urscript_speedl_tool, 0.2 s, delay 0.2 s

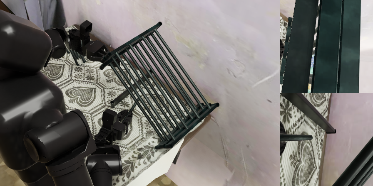R -52 999 781, 42 26 87, 90 1 -43, 12. L -95 821 916, 83 14 -53, -54 0 -84, 0. Camera 1034, 0 74 67, 100 0 0

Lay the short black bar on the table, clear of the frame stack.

speedl(in_tool([-0.030, 0.023, -0.108, 0.67, -0.04, -0.16]), a=5) # right
rq_move(255) # right
speedl(in_tool([0.000, 0.000, 0.000, 0.00, 0.00, 0.00]), a=5) # left
rq_move(255) # left
